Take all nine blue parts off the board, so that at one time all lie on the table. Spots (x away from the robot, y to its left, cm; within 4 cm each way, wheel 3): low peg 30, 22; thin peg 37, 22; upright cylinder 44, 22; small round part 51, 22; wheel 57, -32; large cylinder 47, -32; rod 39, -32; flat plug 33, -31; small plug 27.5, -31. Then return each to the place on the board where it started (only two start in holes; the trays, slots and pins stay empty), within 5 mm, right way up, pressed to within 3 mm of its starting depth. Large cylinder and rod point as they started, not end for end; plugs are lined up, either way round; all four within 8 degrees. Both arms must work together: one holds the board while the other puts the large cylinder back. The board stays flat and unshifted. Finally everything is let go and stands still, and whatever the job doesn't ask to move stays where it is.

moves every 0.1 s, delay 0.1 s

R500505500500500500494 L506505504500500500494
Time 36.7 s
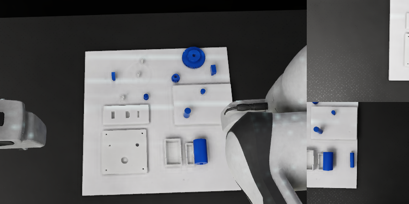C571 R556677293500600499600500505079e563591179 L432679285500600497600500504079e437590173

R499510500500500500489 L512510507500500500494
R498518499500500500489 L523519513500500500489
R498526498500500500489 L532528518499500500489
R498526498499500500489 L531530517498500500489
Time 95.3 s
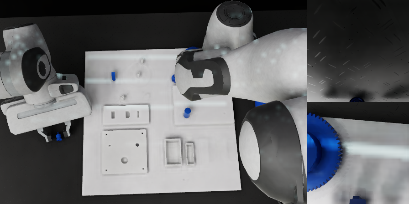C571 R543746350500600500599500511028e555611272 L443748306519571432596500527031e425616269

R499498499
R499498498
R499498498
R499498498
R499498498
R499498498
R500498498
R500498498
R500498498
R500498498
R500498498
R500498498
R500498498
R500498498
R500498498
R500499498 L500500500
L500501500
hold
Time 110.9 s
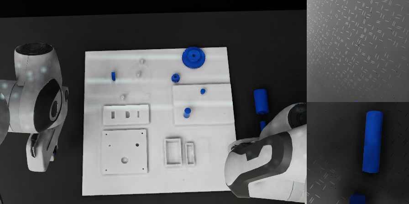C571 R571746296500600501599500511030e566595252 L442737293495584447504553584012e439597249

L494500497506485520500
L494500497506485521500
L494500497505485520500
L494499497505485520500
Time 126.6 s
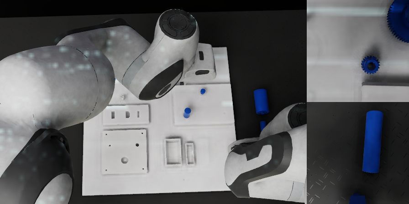C571 R571746296500600501599500511030e566596252 L513736338500600500600500506042e454614266

L499498499
L499498499
L499498499
L499498499
L499498499
L499498499
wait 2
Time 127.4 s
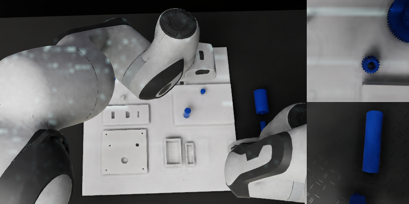C571 R571746296500600501599500511030e566596252 L513735338500600500600500506042e454614265

hold
hold
hold
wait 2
L503500502
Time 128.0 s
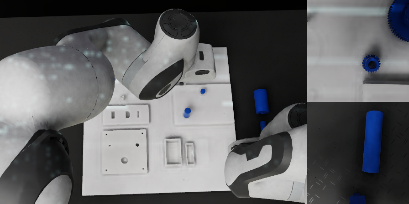C571 R571746296500600501599500511030e566596252 L513736338499600500600501505042e454614265

L506500504
L509500506
L511500508
L513500510
L513501511
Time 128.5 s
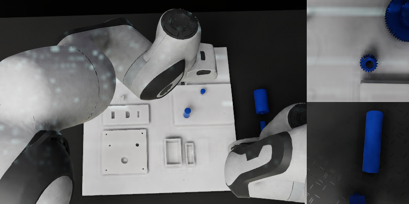C571 R571746296500600501599500511030e566596252 L514735338500600500600500505042e454614265

L512503511
L510505509
L508507508
L507508508
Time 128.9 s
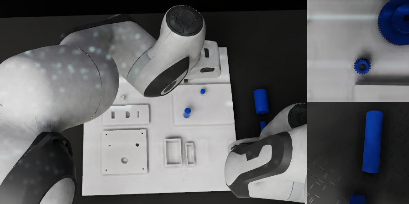C571 R571746296500600501599500511030e566596252 L516733339499600501600501504042e455614265

L506509507
L506509508
L506508507
L505507505
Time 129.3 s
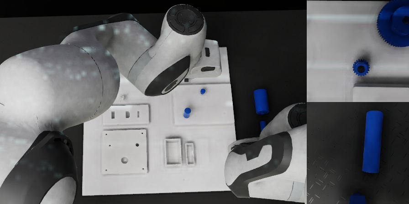C571 R571746296500600501599500511030e566596252 L516734340499600500600501505042e455615266

L503505503
L502502501
L500499500
L499497500
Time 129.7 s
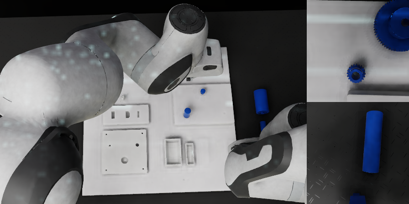C571 R571746296500600501599500511030e566596252 L518736341500600500600500506042e456617267

L498496499
L498497499
L498497498
L498497498
L498497498
L498497498
L498497498
L498497498
L498498498
L498499498
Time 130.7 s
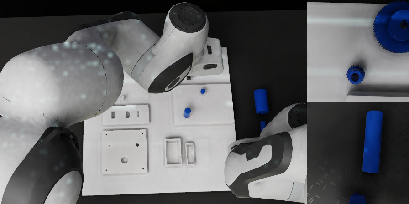C571 R571746296500600501599500511030e566596252 L518736342500600500600500506042e456617267

L498500498
L499500498
hold
hold
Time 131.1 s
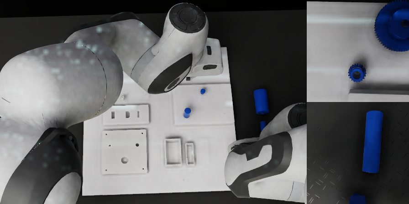C571 R571746296500600501599500511030e566596252 L517735341499600500600501506042e456617267

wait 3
L500506505
L500512509
L500519513
L502525514
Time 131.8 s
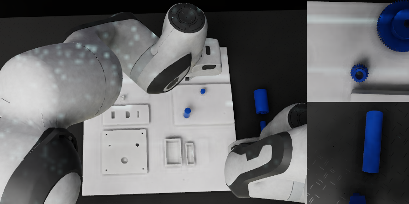C571 R571746296500600501599500511030e566596252 L516736341499600500600501506042e456617267

L505528515
L508525514
L509524514501502498500
L509522513501503498500
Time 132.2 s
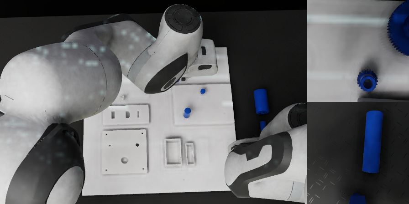C571 R571746296500600501599500511030e566596252 L515740342498600499600502508042e456619268

L509521513501503498500
L508519512501503498500
L508519512502503498500
L508517511502503499500
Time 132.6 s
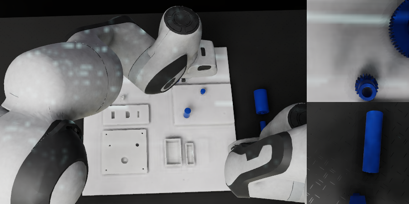C571 R571746296500600501599500511030e566596252 L515743343499600498600501508042e456621270

L508516510502503499500
L508514510502503499500
L508512510502503499500
L507512511502503499500
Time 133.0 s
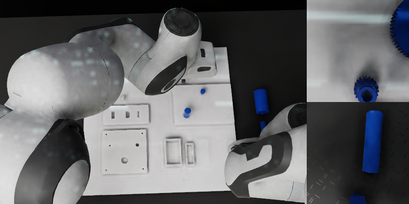C571 R571746296500600501599500511030e566596252 L515744343499600498600501507042e457622270

L507512511502502499500
L507513511502502499500
L506514509
L505512506
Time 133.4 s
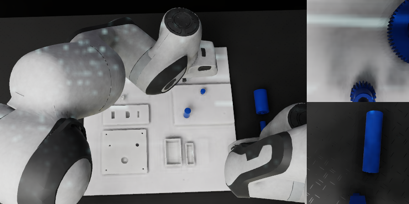C571 R571746296500600501599500511030e566596252 L516745344500600499600500507042e457623271

L503509505
L502505504
L501502504
L501501504
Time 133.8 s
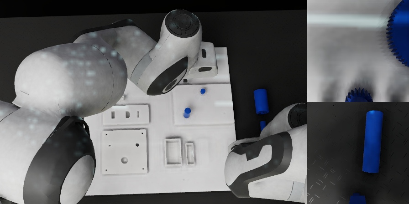C571 R571746296500600501599500511030e566596252 L517748345500600499600500507042e458625272

L501501504
L501502503
L501502502
L501502501
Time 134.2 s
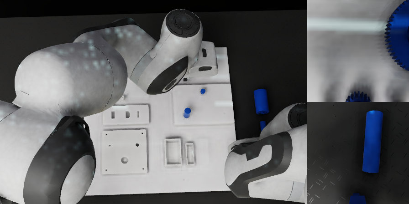C571 R571746296500600501599500511030e566596252 L517748346500600500600500506042e458626272

hold
hold
hold
hold
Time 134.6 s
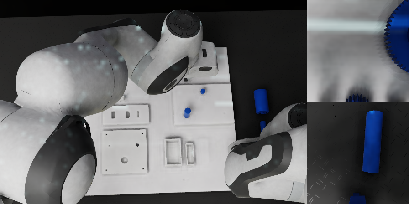C571 R571746296500600501599500511030e566596252 L517748346500600500600500506042e458626273

hold
L500499499500500500494
L500499499500500500494
L500499499500500500489
L499499499500500500489
L499499499500500500494
